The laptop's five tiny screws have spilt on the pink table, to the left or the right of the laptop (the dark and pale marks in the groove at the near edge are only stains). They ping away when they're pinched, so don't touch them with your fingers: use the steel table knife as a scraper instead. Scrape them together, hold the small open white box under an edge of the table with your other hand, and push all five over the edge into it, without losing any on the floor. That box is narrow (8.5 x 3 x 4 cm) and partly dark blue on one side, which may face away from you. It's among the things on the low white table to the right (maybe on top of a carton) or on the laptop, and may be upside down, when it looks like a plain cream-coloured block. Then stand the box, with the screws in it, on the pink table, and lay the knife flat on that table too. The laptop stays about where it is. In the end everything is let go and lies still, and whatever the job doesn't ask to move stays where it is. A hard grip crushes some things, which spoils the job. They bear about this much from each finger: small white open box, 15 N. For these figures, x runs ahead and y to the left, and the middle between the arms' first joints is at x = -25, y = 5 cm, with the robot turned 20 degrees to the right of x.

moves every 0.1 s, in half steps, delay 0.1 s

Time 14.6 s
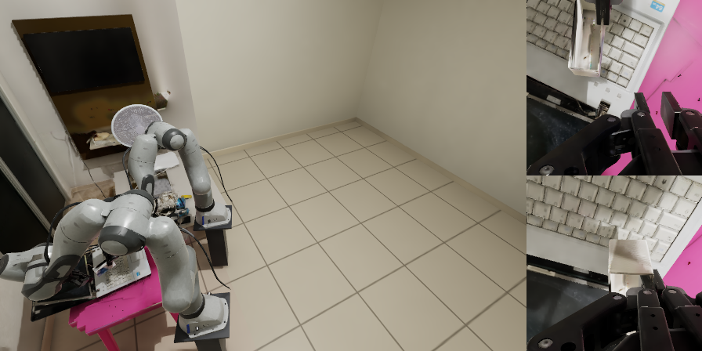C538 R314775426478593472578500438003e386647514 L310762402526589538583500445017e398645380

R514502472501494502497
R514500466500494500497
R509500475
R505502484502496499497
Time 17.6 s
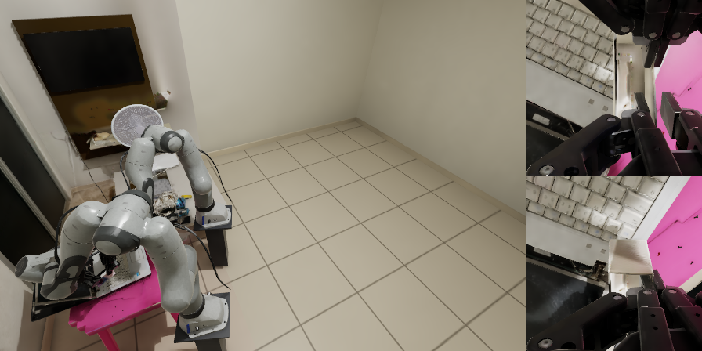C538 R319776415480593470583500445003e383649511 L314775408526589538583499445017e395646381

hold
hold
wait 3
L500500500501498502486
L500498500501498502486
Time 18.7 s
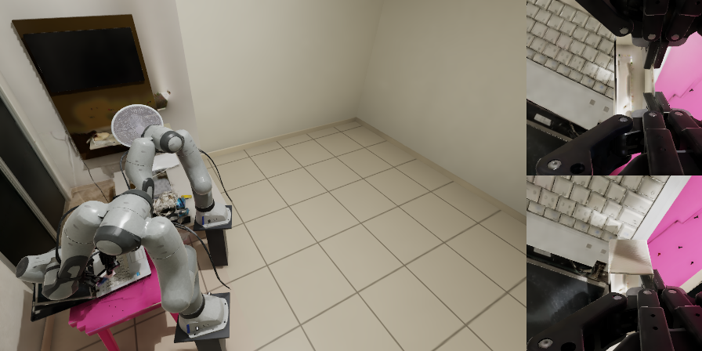C538 R319776415480593470583500444003e383649511 L314775408525589538584500445003e395646381

hold
hold
R500498500500500500514
R500498500500500500513
R506474508500500500512 L500498500
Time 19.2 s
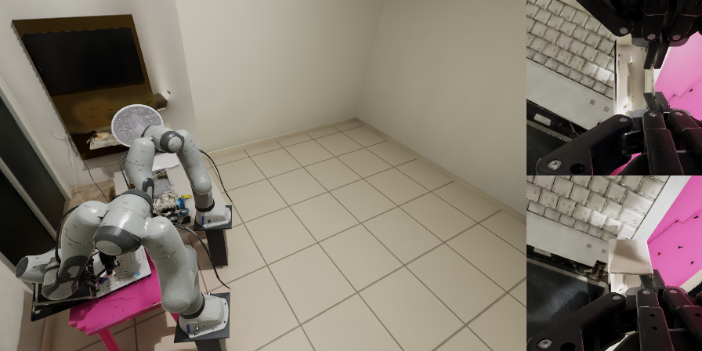C538 R319776415480593470583500445013e385648512 L314775408525589538584500445003e395646381

R510450520
R524452544504492499500
R537474560509482498500 L500500500
R529494554508484497500
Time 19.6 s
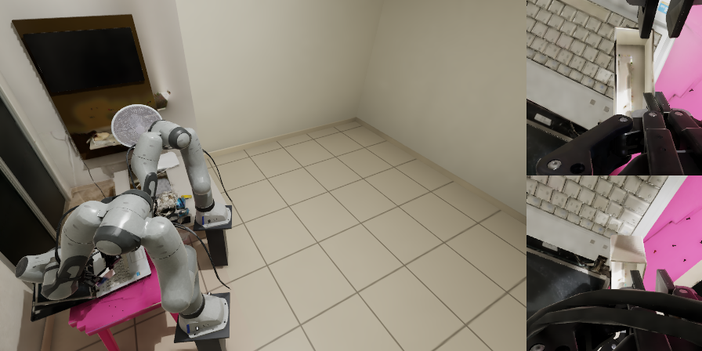C538 R323768422482594472587502450016e394645515 L314775408525589538584500445003e395646381

R524504550506484498500 L500500487500504500497
R530514555509480498500 L499498473500508500497
R529520561509480498500 L498496468500508500497
R527516560509480498500 L497496457500512500498
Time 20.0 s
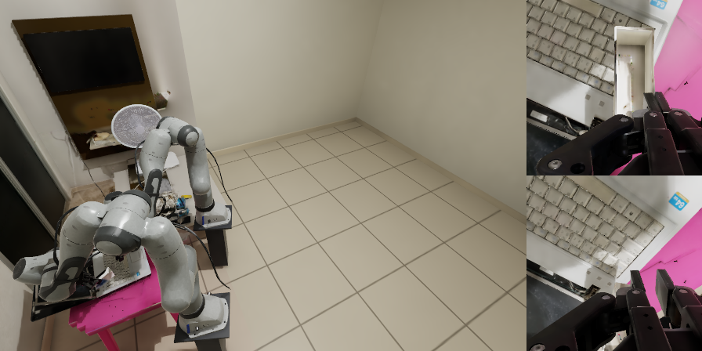C538 R329771434486596476593504462016e402643518 L314774404527589537581500442002e395646380

R530516558510478497500 L500496447500516500498
R530516558509480498500 L497496444502516499498
R530516558509478498500 L496494440502518499498
R531518560509476498500 L497496437500520500498
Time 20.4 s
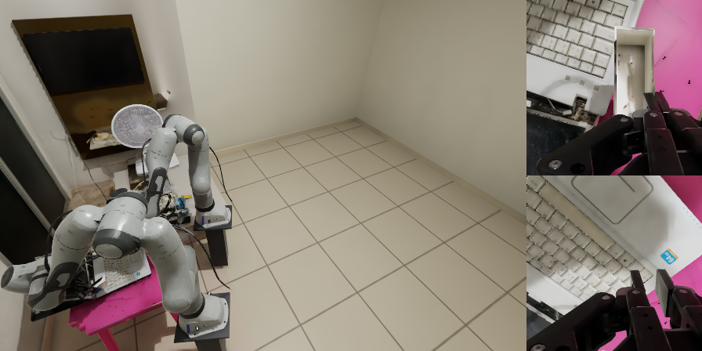C538 R335774445492598481598504479016e408642520 L314773392531589533573500432002e393646378

R527516558509480498500 L497494434500518500498
R528516556509480498500 L498494436502518499498
R531516560509478498500 L497494434502522499498
R528516559509480498500 L495494435500520500498
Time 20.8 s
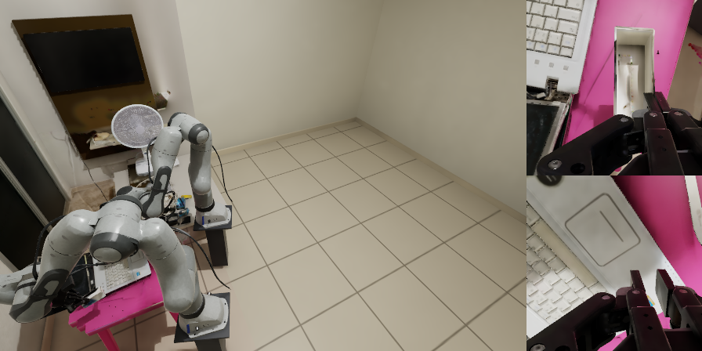C538 R340779457496599487600504495016e414642523 L314772378536589529563500422002e391648375

R530516558509480498500 L495494435500518500498
R531516557509478498500 L498494436500520500498
R527516558509480498500 L498496436502518499498
R527522558509480498500 L497496437502518499498
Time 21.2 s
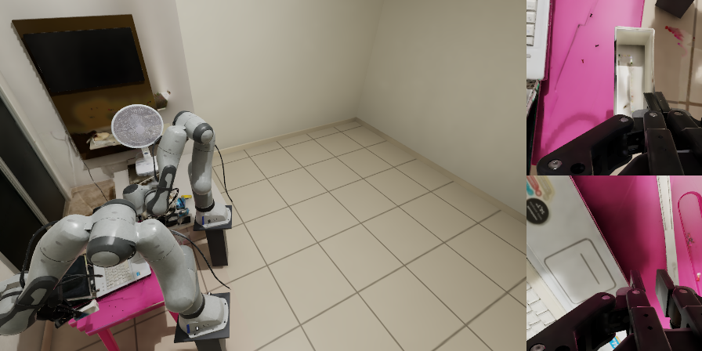C538 R346783469498600494599502511016e418642526 L313771364539589523552500414002e388649373

R527526555509480498500 L497494437500520500498
R523526553507482499500 L496494442500518500498
R513514533503488500500 L497496464500510500498
R507518515 L499500488
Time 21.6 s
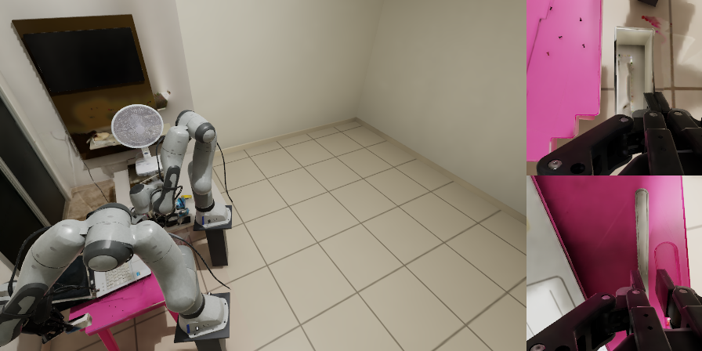C538 R351788479500600499597500523016e419642527 L313770353542589519542500409002e386650371

R504526505500496500500
R504534505
R501528504
R499518506
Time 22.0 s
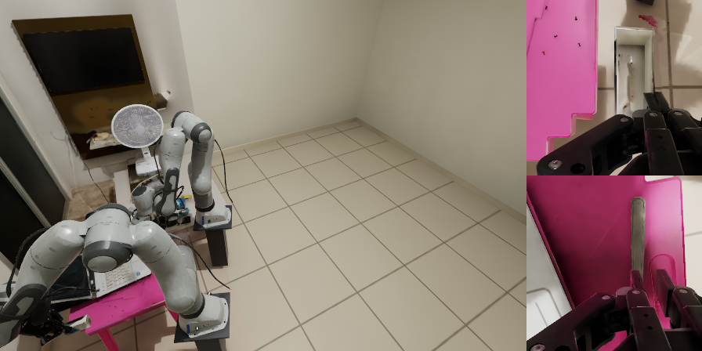C538 R351793480500600499597500525016e414642525 L313770353542589518541499409002e385650371

R501516504501498502500
R501516504
R500516503
R500514503
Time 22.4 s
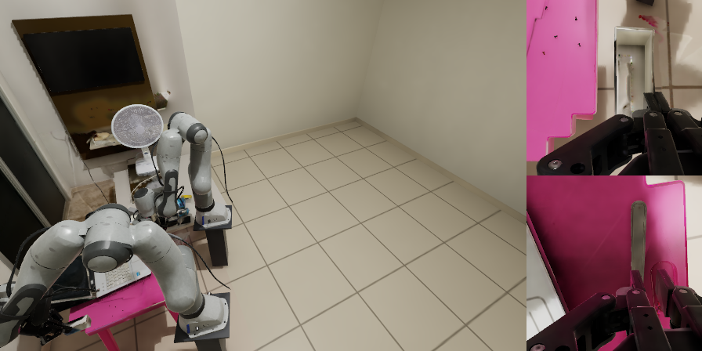C538 R352796481500600500597500526016e410642523 L313770353542589518541499409002e385650370

R500512503
R501506502
hold
hold
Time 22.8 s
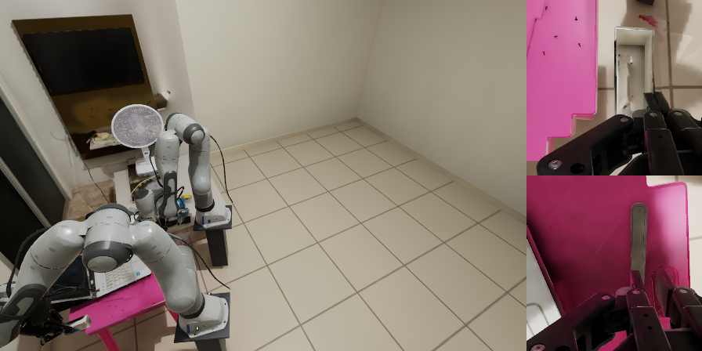C538 R352798481500600500597500526016e407642522 L313770353542589518541500409002e385650370

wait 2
R498516501502498499506
R496530501502496499506
R493536498500496500505
R492528496
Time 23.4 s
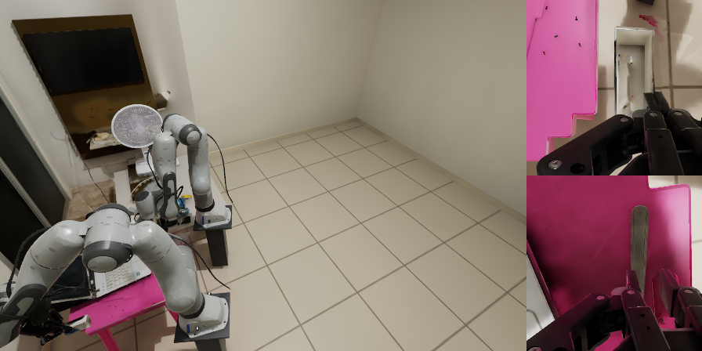C538 R351802481500600500596500528022e402643520 L313770353542589518541500409002e386650370

R497520500
R499516498
R499512498
R499510498
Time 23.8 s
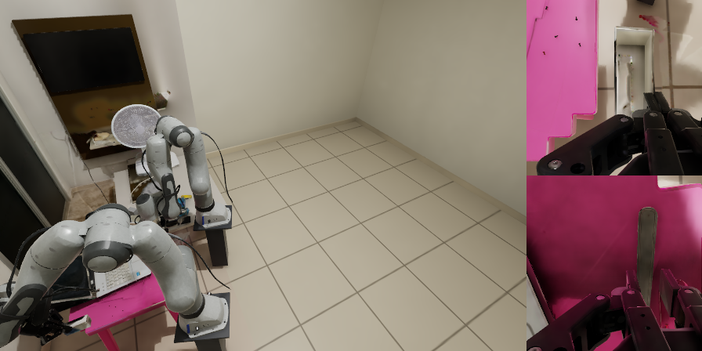C538 R351805481500600500596500528022e394644519 L313770353542589519541500409002e386650370

R497512500
R497512500
R497510500
R499508498
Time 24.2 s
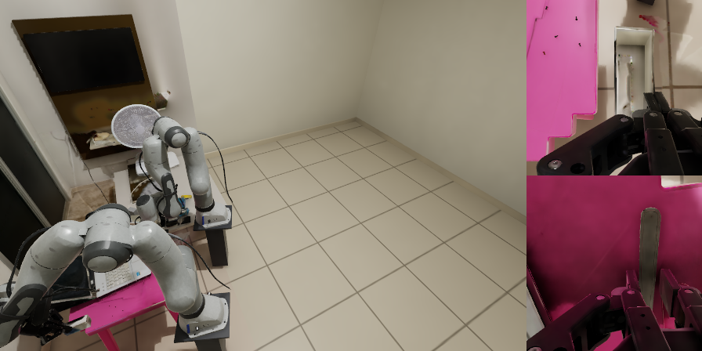C538 R351807481500600500596500528022e390645519 L313770353542589519541500409002e386650370

R502508499
R500506500
hold
hold
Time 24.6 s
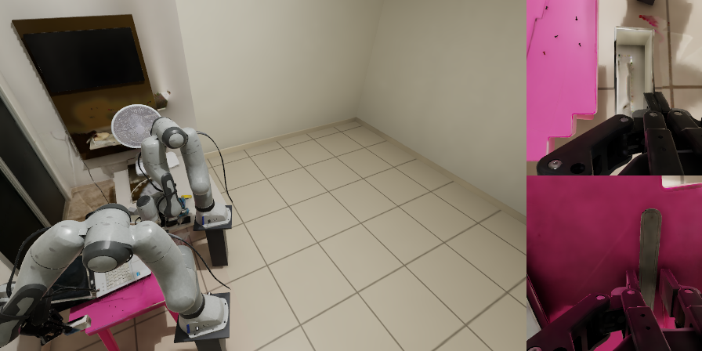C538 R351808481500600500596500528022e388646519 L313770353542589519541500409002e386650370

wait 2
R500504500
R500506500
R499506498
R500500500
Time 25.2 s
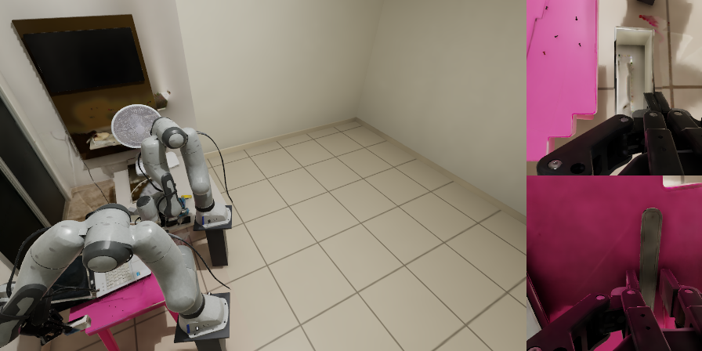C538 R351808481500600500596500528022e388646519 L313770353542589519541500409002e386650370

hold
R503490500
R501490502
R500492503e516496501
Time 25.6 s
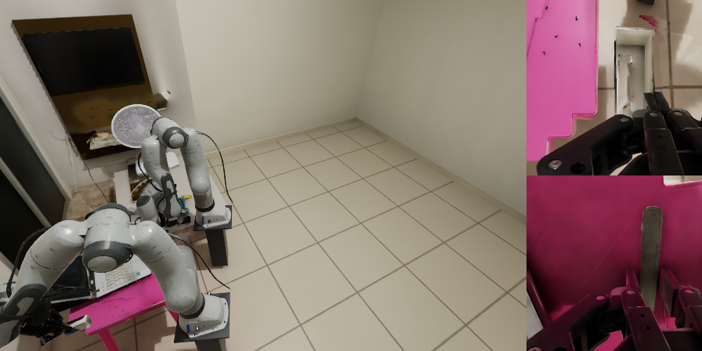C538 R351807481500600500596500528023e389645519 L313770353542589519541500409002e386650370

hold
hold
hold
hold
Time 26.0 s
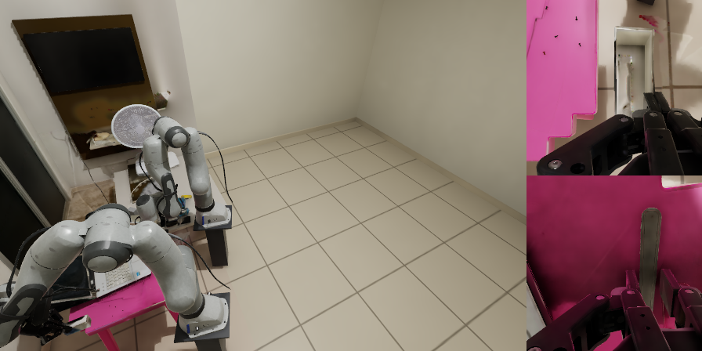C538 R351807481500600500596500528023e390645519 L313770353542589519541500409002e386650370

R500504500
R500508500
R500506500
hold
hold
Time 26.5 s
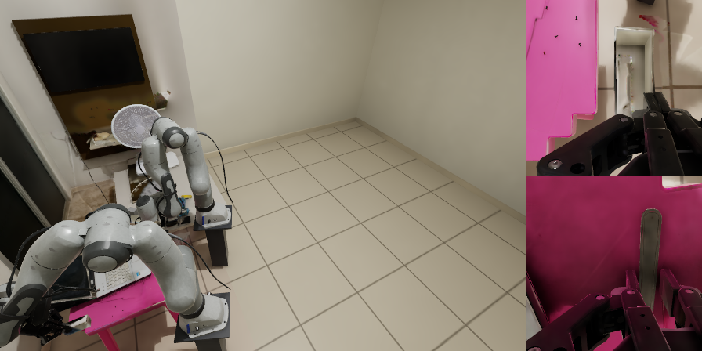C538 R351808481500600500596500528023e389646519 L313770353542589519541500409002e386650370

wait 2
R500502500
R500504500
R500504500
hold
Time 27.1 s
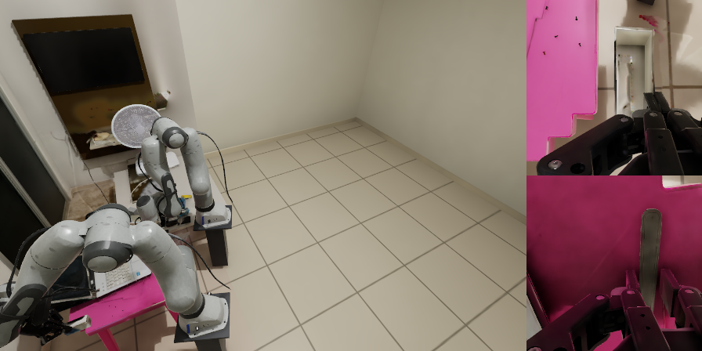C538 R351808481500600500596500528023e388646519 L313770353542589519541500409002e386650370

hold
hold
hold
R500504500
R500508500
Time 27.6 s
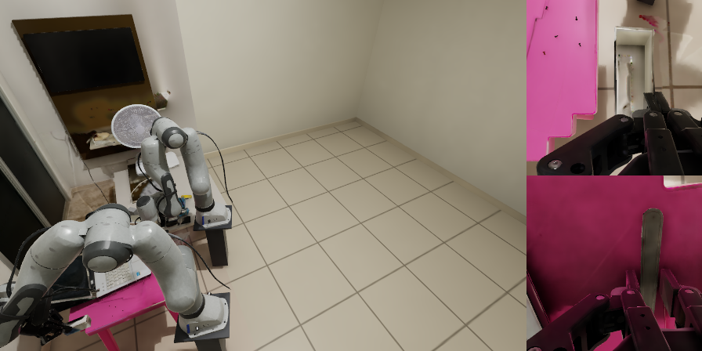C538 R351808481500600500596500528023e388646519 L313770353542589519541500409002e386650370

R502508499
R500500500
hold
R500490500
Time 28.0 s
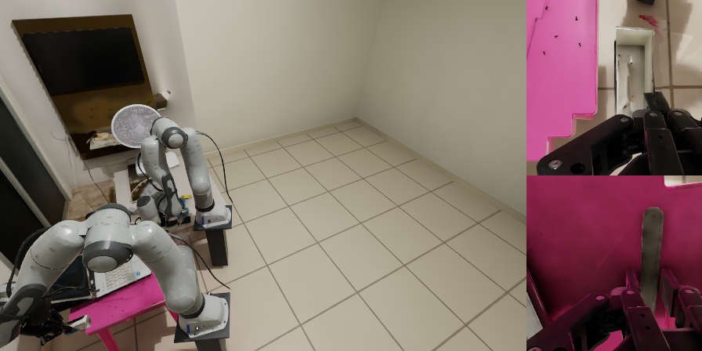C538 R351808481500600500596500528023e389646519 L313770353542589519541500409002e386650370

R501490502
R500492503e517496502
R502498503
hold
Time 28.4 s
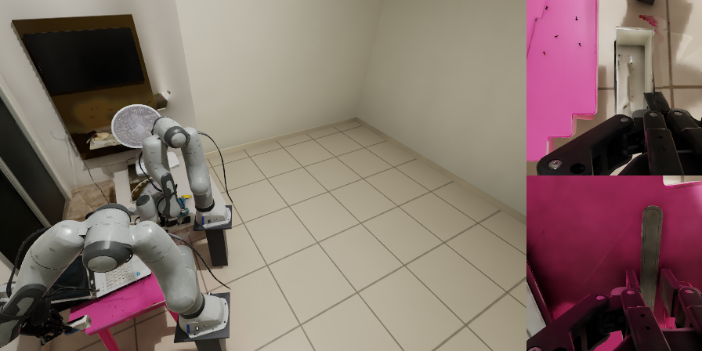C538 R351807481500600500596500528023e390645519 L313770353542589519541500409002e386650370

hold
R501504502
R501506502
R500506500
hold
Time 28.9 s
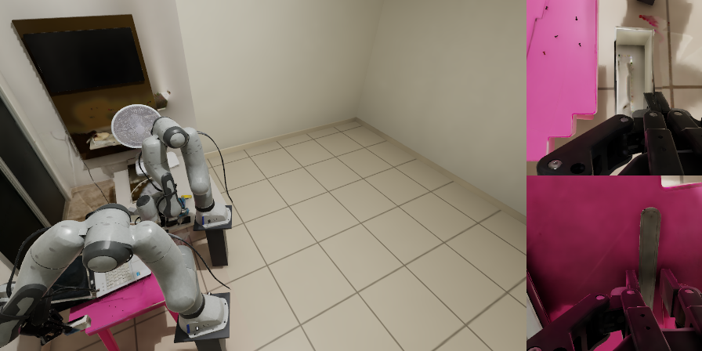C538 R351808481500600500596500528023e389645519 L313770353542589519541500409002e386650370

hold
hold
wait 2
R501502502
R502504503
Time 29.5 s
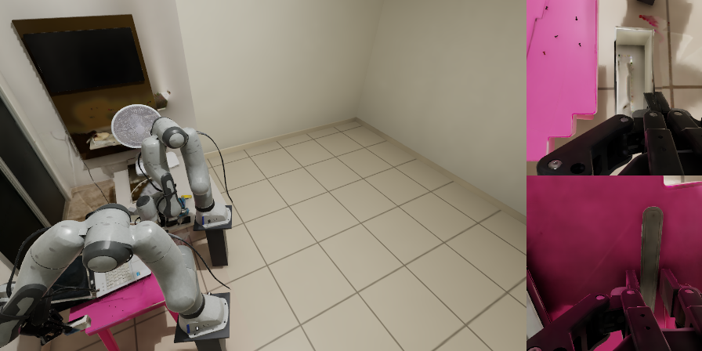C538 R351808481500600500596500528023e388646519 L313770353542589519541500409002e386650370

hold
hold
hold
hold
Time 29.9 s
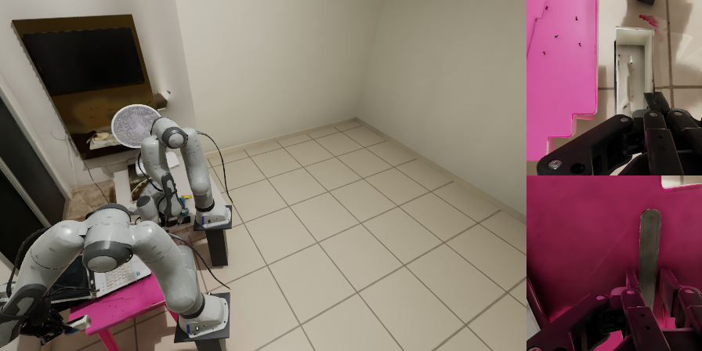C538 R351808481500600500596500528023e388646519 L313770353542589519541500409002e386650370

R500500497500500500477
R502500499500500500477
R500500500500500500480
R498500501500500500486
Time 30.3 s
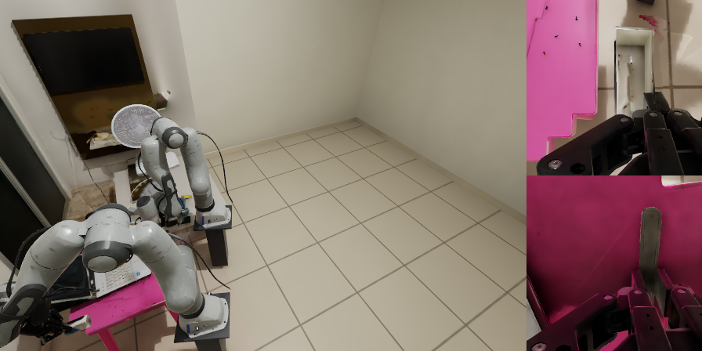C538 R351808481500600500596500528013e390645519 L313770353542589519541500409002e386650370

R498470501500500500486
R500442500500500500486
R504420489501510502490e651476512
R514414472501520502490e646484519
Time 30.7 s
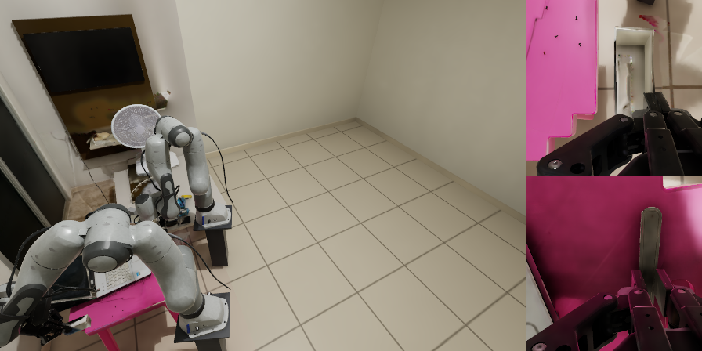C538 R350800480499600500597501525013e398644520 L313770353542589519541500409002e386650370

R514452453500528500490
R509490453502536499490
R505508448500538497490
R504500446500538500490
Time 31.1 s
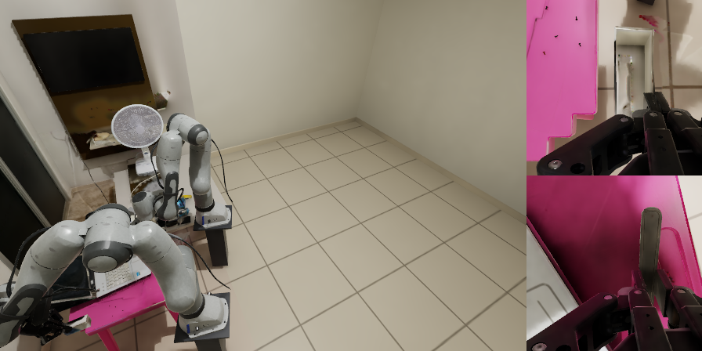C538 R353795470500600500600500500013e410642520 L313770353542589519541500409002e386650370

R508496448501538502490
R511498449501536502490
R508498448501536502490
R506498449503538500490
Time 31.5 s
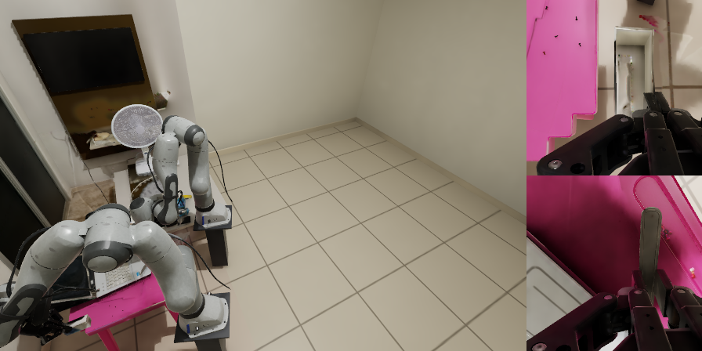C538 R355794459499600500596500472013e405643517 L313770353542589519541500409002e386650370

R506500449503538500490
R507500447502538499490
R506500449500538500490
R508498451501536502490
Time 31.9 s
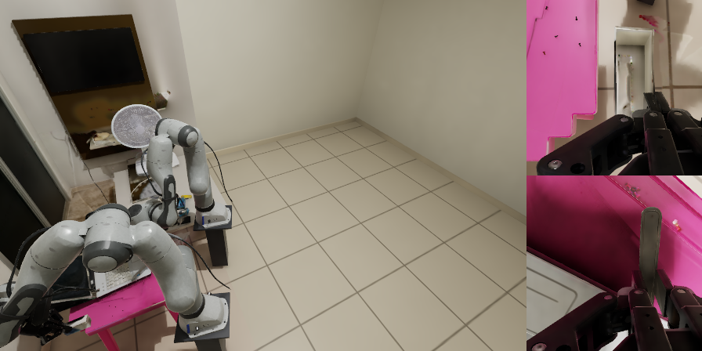C538 R356794448500600500584500445013e398644515 L313770353542589519541500409002e386650370

R509498450501536502490
R510498447503538500490
R505498448503538500490
R505498448501536502490
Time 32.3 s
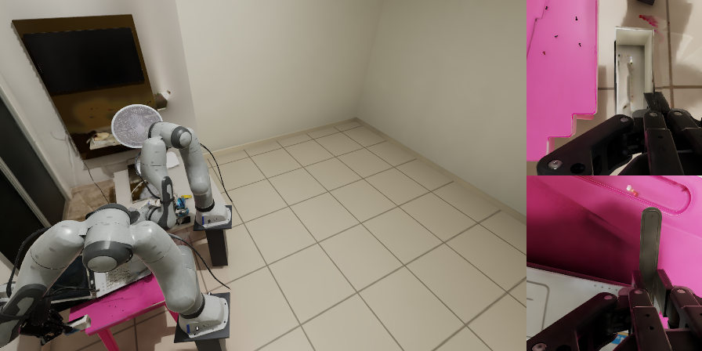C538 R358794437500600500565500424013e390647512 L313770353542589519541500409002e386650370

R508498448501536502490
R509498450501538502490
R505496448503538500490
R505496448501536502490
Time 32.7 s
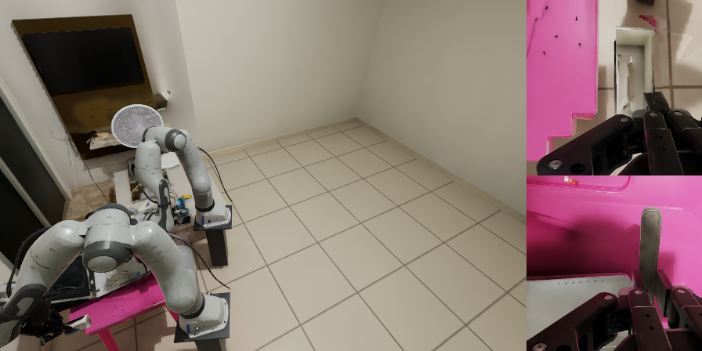C538 R360794427501600500540500409013e385650508 L313770353542589519541500409002e386650370

R505498448501536502490
R508498448501538502490
R508498448501538502490
R507496447501538502490
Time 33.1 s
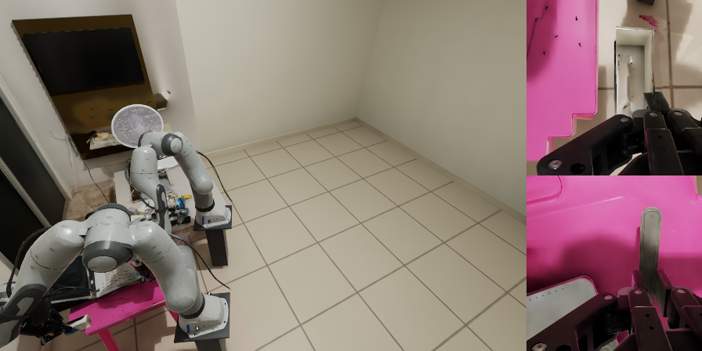C538 R361794416501600500513500401013e381653502 L313770353542589519541500409002e386650370

R507496447501536502490
R507496447501536502490
R506496445501538502490
R507496447501538502490
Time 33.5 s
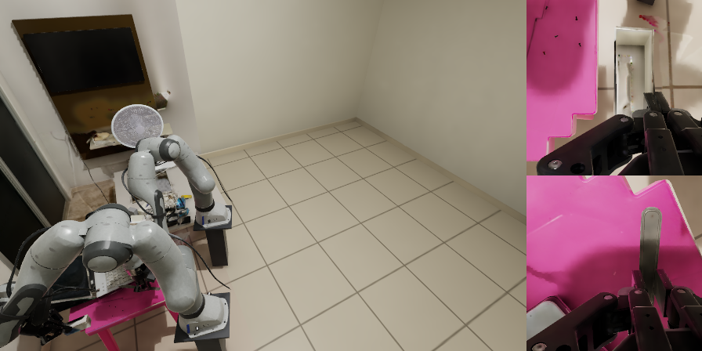C538 R363795405501600500484500401013e380657496 L313770353542589519541500409002e386650370

R506508449501534502490
R507520454501532502490
R504516472500518500490
R499520488
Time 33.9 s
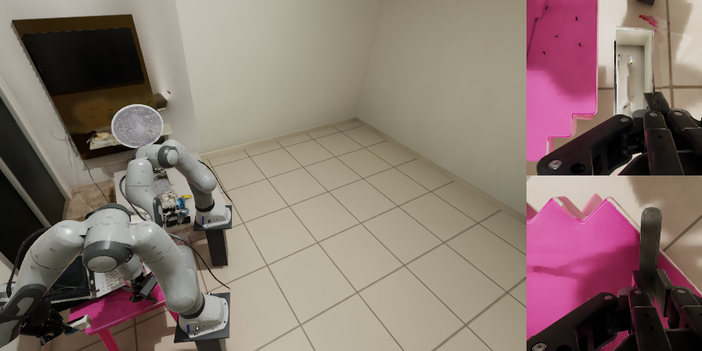C538 R364799396501600501464501407013e378662489 L313770353542589519541500409002e386650370

R496522501
R502530499
R502522493
R499510493
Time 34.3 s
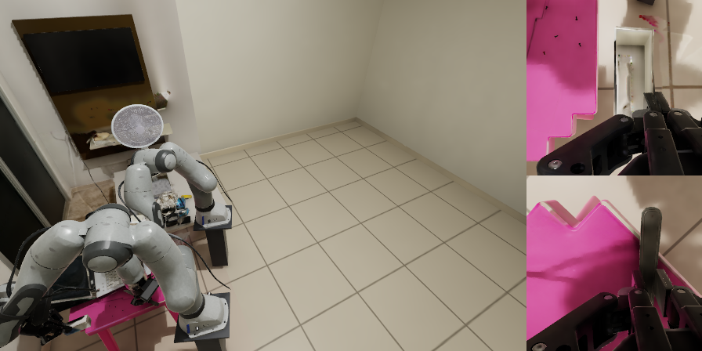C538 R364805397502600501464501407013e376665486 L313770353542589519541500409002e386650370

R499508496
R500512497
R499506496
R499502496
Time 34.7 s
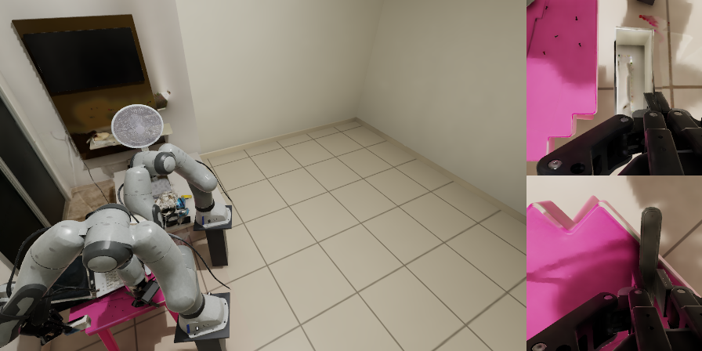C538 R364807397502600501464501407013e376666485 L313770353542589519541500409002e386650370

R502502496
R502506496
R499506496
R500500500
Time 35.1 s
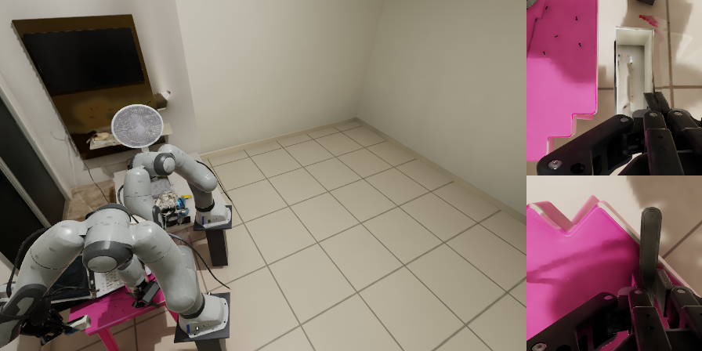C538 R364808397501600501464501407013e376667484 L313770353542589519541500409002e386650370

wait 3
R500502500
R499504498500502503490
R499504498
R500504500
hold
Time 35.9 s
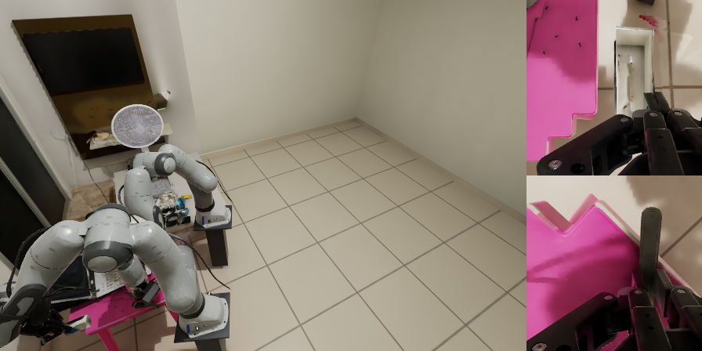C538 R364808396500600501463501407013e376667484 L313770353542589519541500409002e386650370

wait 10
R500500500
R500496500
R498496497
R495496494
R489496489499506498490
R488496484499510498490
R485496481500510497490
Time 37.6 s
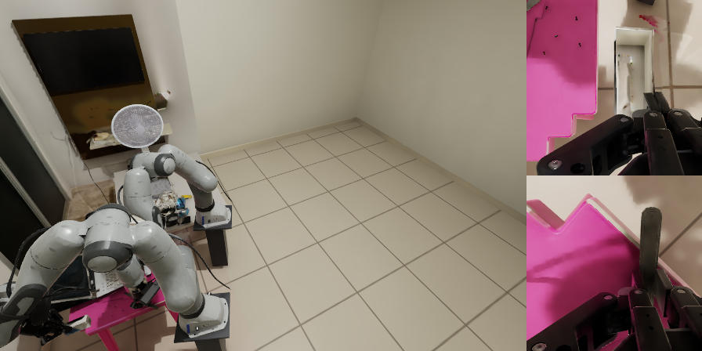C538 R361808395501600500459500409013e375668484 L313770353542589519541500409002e386650370

R487496480500508497490
R484496477499506498490
R483496478500506500490
R500500500500500500490
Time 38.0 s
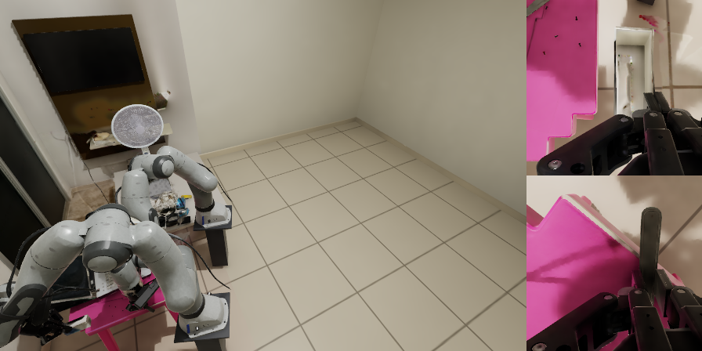C538 R358808392502600500455501410013e374669483 L313770353542589519541500409002e386650370

R500500500500500500490
R510500510
R505500504
hold
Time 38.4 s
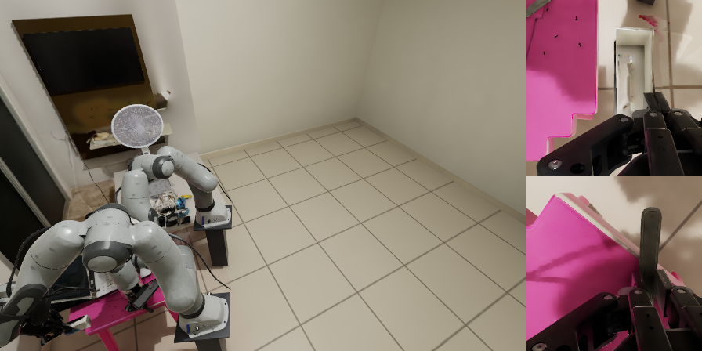C538 R359808392502600500455500411013e374670483 L313770353542589519541500409002e386650370

hold
R502498499
R500494497500500497490
R497494492500502497490
R493494491
R492494486499502498490
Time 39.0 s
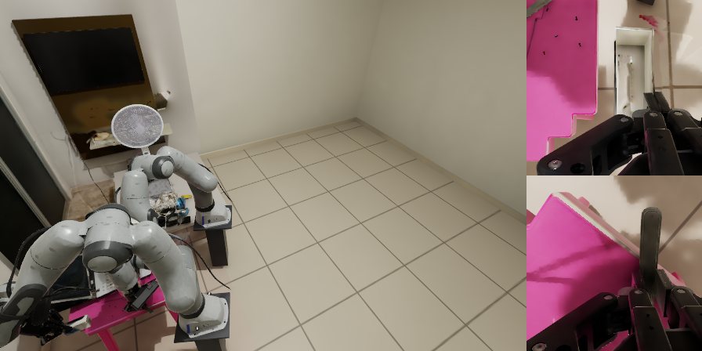C538 R358808392503600500454501411013e374670482 L313770353542589519541500409002e386650370

R492494486
R491494485500502500490
R492494486500504500490
R493494485
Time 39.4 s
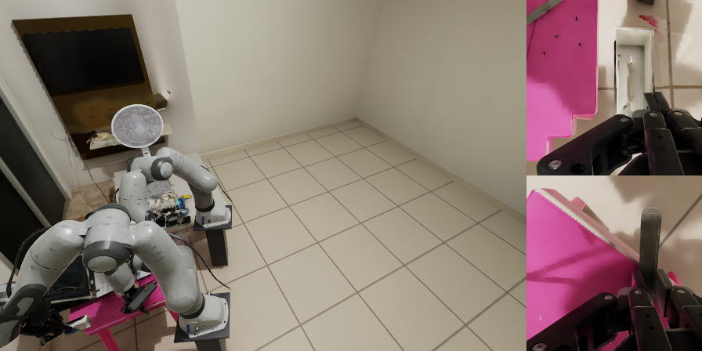C538 R355808389503600499452501412013e373672481 L313770353542589519541500409002e386650370

R492494486500504500490
R491494485
R491494485500504500490
R492494483
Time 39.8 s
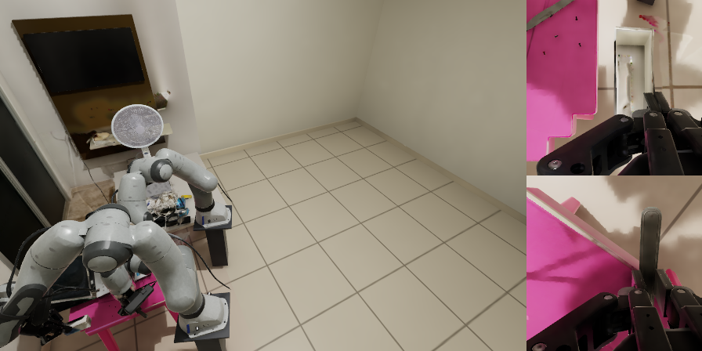C538 R353808387503600499450501413013e372674480 L313770353542589519541500409002e386650370

R491494485500504500490
R491494485
R491494485500504500490
R493494485
